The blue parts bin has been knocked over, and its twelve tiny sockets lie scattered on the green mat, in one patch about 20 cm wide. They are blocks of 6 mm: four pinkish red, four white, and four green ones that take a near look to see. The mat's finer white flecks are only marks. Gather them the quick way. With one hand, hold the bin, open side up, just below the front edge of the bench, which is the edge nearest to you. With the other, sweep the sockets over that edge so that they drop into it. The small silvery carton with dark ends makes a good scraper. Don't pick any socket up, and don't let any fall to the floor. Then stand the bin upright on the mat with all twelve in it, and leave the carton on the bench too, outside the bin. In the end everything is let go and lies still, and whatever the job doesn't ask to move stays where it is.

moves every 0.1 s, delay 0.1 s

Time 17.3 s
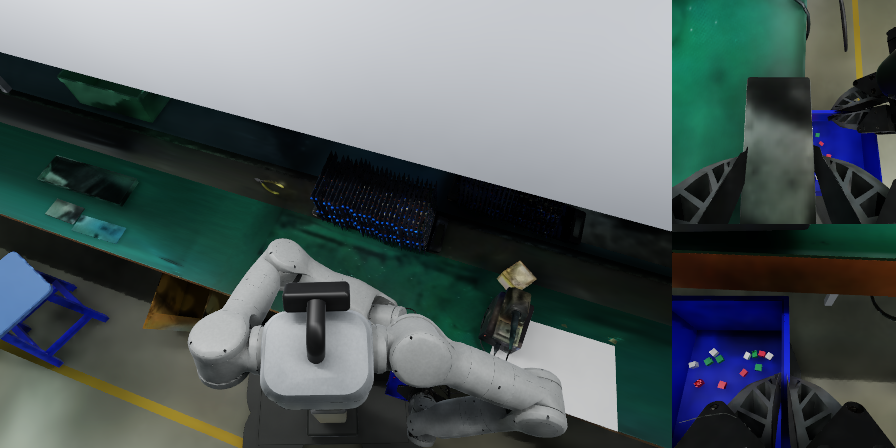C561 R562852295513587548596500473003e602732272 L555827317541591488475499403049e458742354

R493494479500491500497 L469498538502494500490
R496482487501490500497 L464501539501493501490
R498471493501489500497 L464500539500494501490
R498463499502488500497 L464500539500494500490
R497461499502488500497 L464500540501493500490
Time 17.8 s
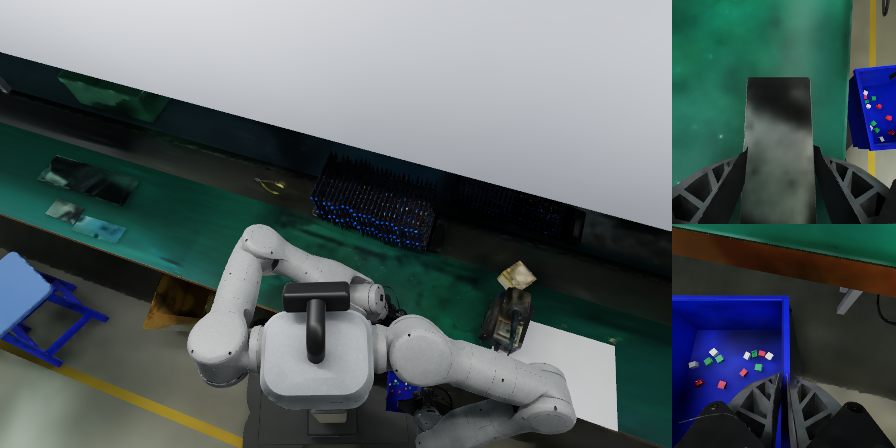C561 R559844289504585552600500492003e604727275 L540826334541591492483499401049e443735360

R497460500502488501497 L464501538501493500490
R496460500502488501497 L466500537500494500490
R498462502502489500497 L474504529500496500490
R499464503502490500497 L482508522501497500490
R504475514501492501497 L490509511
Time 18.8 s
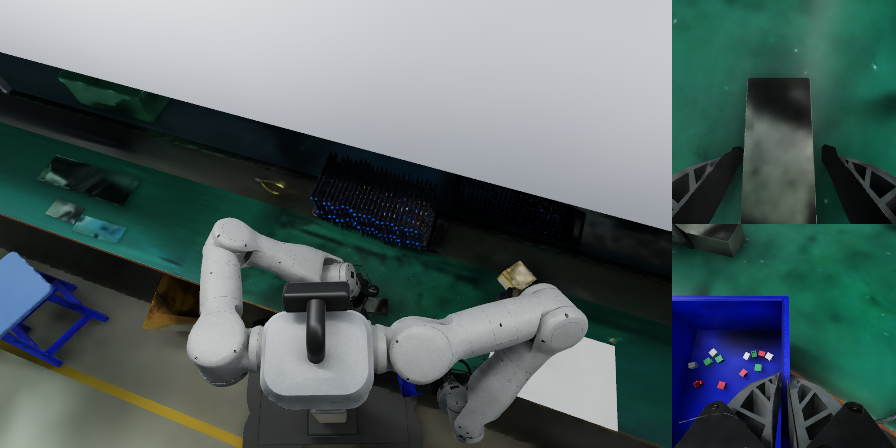C561 R565819306489583555598499520003e606707312 L523830352542591498493500400070e427729361

R514500547502498501497
R514500547502497501497e488474520
R515501546e491474510 L499497500
R517500545 L498492500
R513503537 L496482502
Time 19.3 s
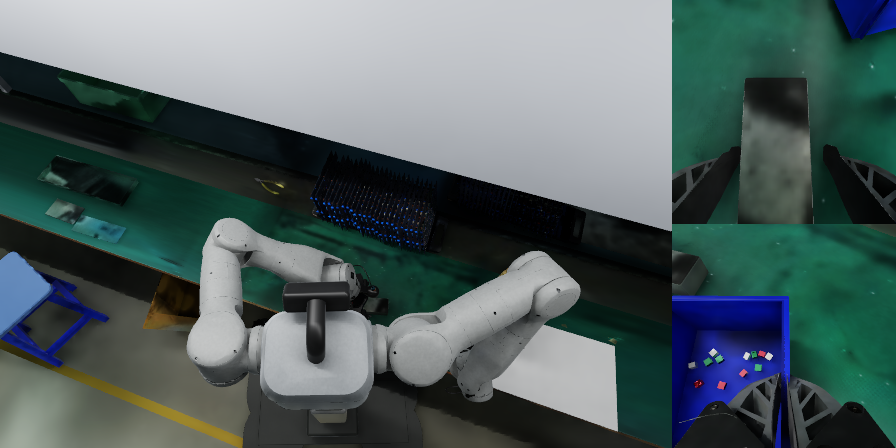C561 R573820328488582555598500521003e600697323 L522829352541591497493500400072e426729361

R508505530e502490491 L495475504
R505509519e508496481 L491471508
R504509514 L487470510
R502508508 L481471515
R500505506 L478472517
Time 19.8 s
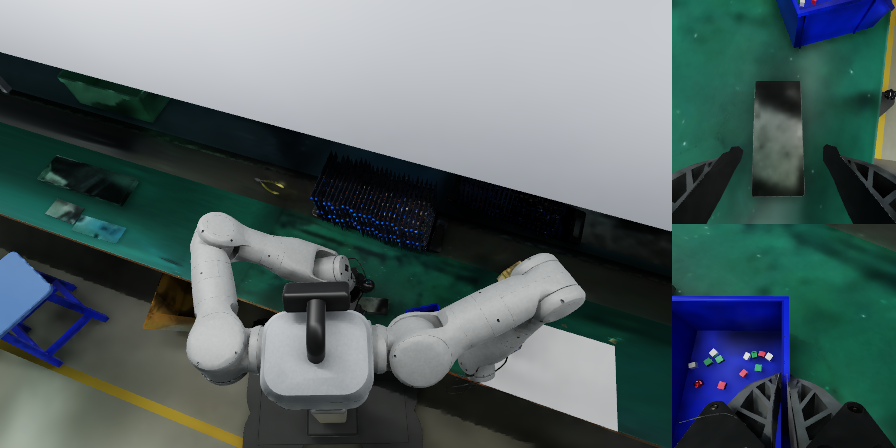C561 R577824338487582556597500522003e601694321 L517817353541591496493499400072e419721361

R500503503e504500490 L477473519
Re503499490 L478473519
L484479516
L489485512
L495492506
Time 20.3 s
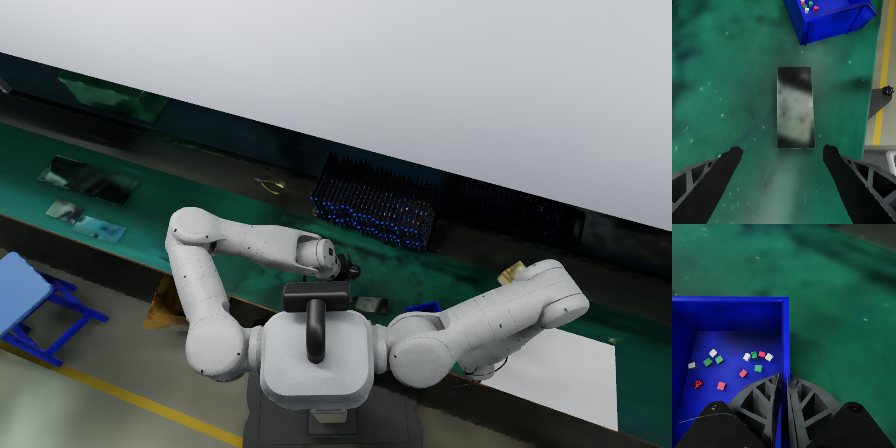C561 R577825340487581557597500522003e602695318 L508806359541591497493499400072e409711358

L498497504
L500499502
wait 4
R500501500499499500522
R500501500499499500522
R500500501500500500516
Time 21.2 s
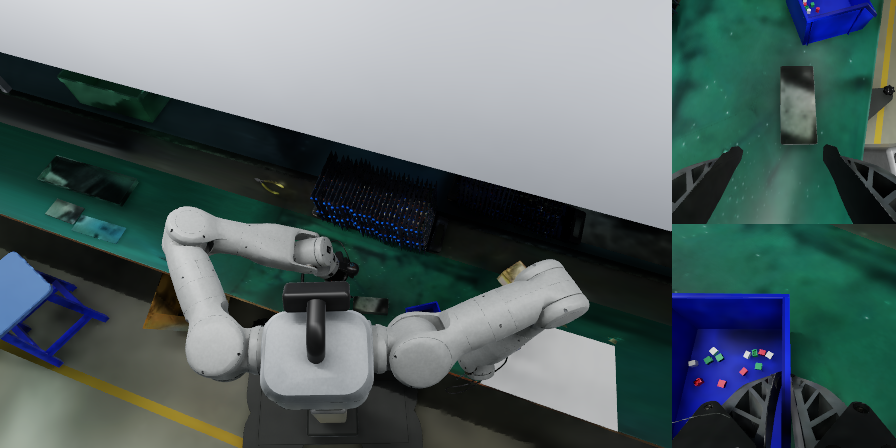C561 R577825339487582556597500523015e602695318 L507805360541591497493500400072e408710358

hold
hold
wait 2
R500496498
R501491496
R502483491
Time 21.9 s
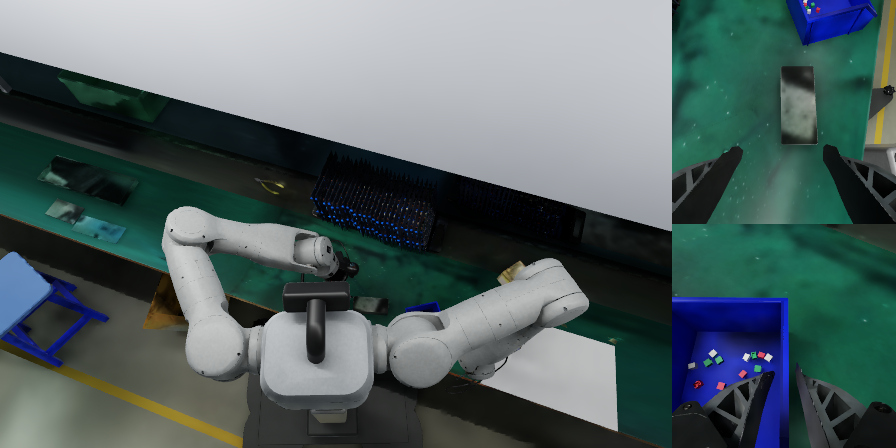C561 R577823339487582556597500523024e601692319 L507805360542591497493500400072e408710358

R502477488
R505472490e489471501
R508470494e487466495
R510474500
R509480503
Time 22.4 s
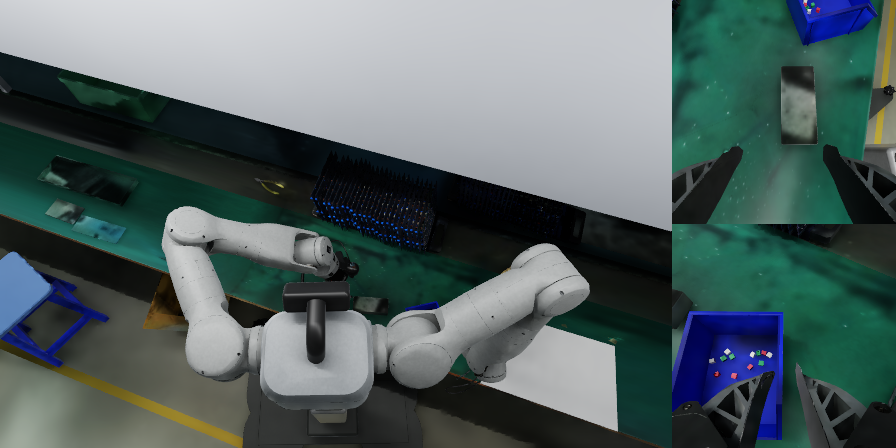C561 R580811337486582556597500523024e596682320 L507805360542591497493500400072e408710358

R504490501e496487493
R502497499e501494490
hold
hold
hold
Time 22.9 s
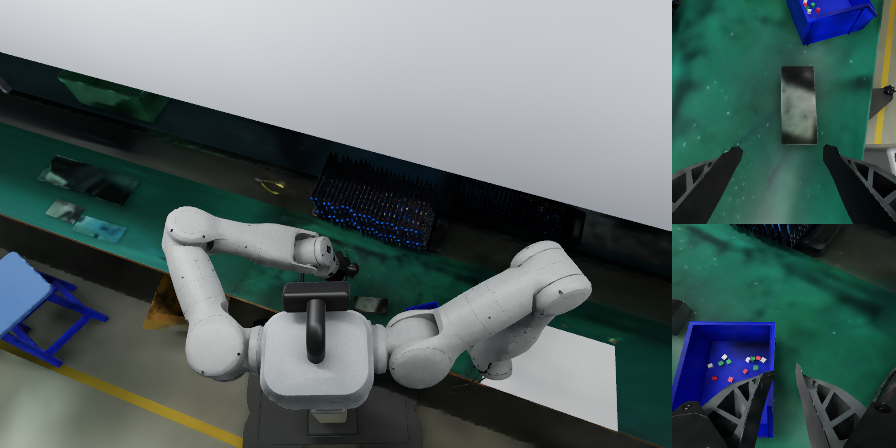C561 R581807337487582556597500523024e594677319 L507805360542591497493500400072e408710358

hold
hold
hold
hold
hold
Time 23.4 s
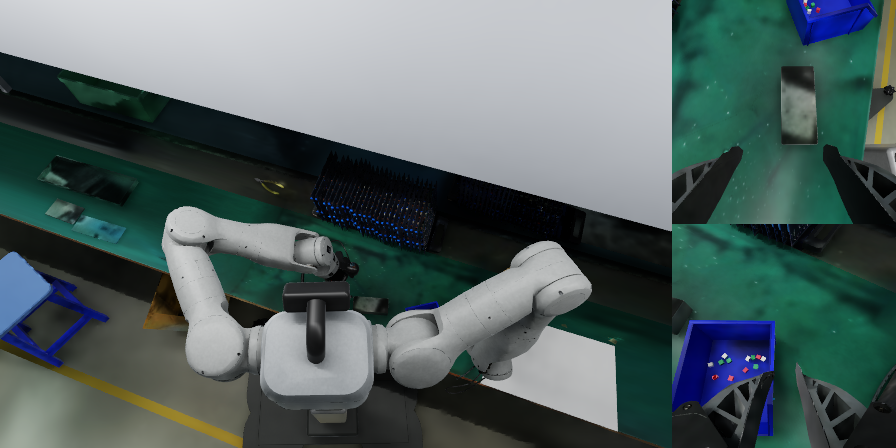C561 R581807337487582556597500523024e594677319 L507805360542591497493500400072e408710358

hold
hold
hold
hold
hold
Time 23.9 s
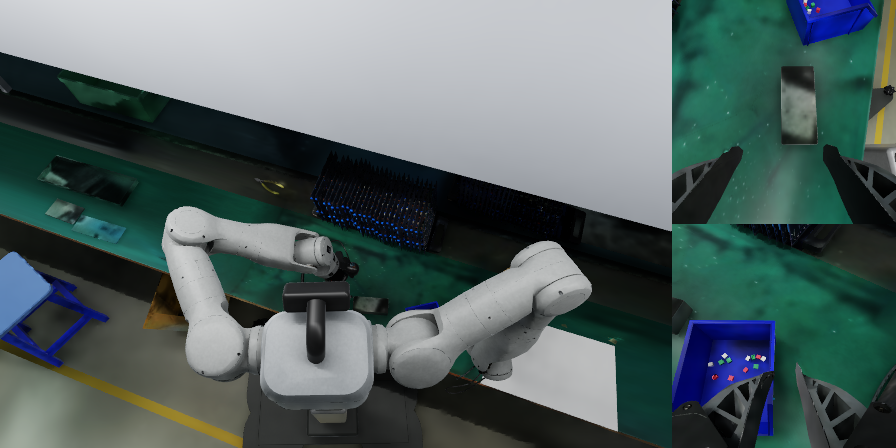C561 R581808337487582556597500523024e594677319 L507805360542591497493500400072e408710358

hold
hold
hold
hold
hold
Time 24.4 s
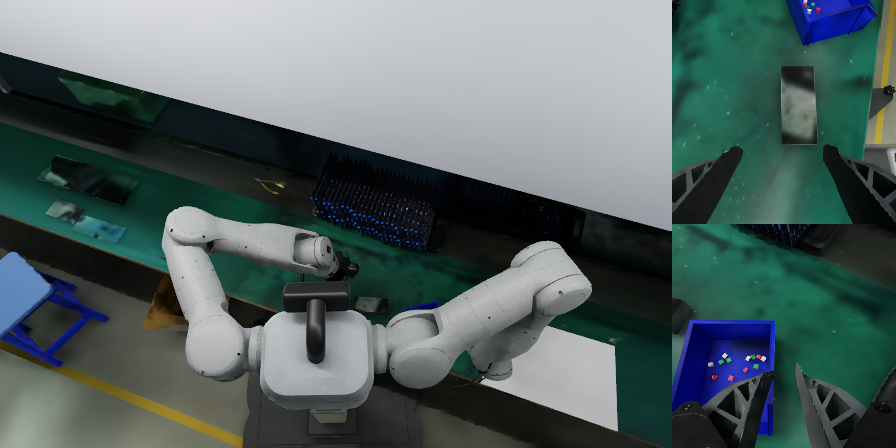C561 R581808337487582556597500523024e594677319 L507805360542591497493500400072e408710358

done
